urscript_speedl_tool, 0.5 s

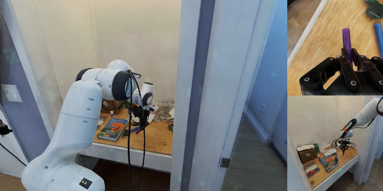R -32 665 878, -16 99 -5, -34 0 94, 17. Camera 764, -1 42 91, 100 3 0

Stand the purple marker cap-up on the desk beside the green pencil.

speedl(in_tool([-0.108, -0.030, -0.027, 0.02, -0.68, 0.20]), a=5)
rq_move(254)
